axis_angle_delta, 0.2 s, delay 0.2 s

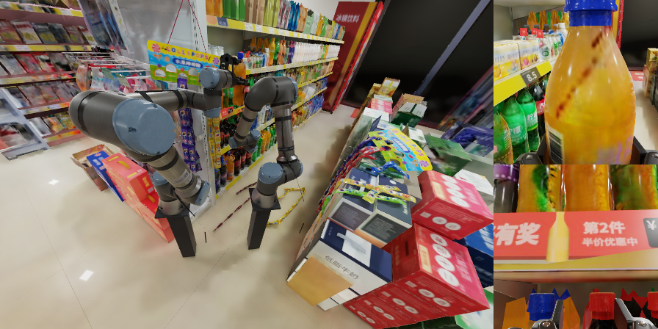R 576 -29 796, 60 70 38, 76 -65 0, 50. L 390 -114 1139, 84 -50 -19, -51 -86 0, 69. Camera -576 3 1346, 75 -17 -63, -14 -99 9

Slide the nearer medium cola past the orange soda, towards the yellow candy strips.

right position: 0.6 -0.5 -0.2; rotation: 0.08 0.68 -0.72 0.6; gripper: 5.0
left position: 0.0 0.0 0.0; gripper: 2.9
